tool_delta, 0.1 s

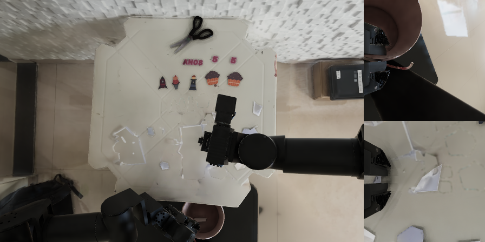R 55 880 -8, 0 100 1, 98 0 -21, 12. L -17 931 -312, 47 72 -51, -56 -20 -80, 10. Camera 895, -5 100 7, 100 5 0

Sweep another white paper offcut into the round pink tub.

R481500501500500499500 L500500500500500500490
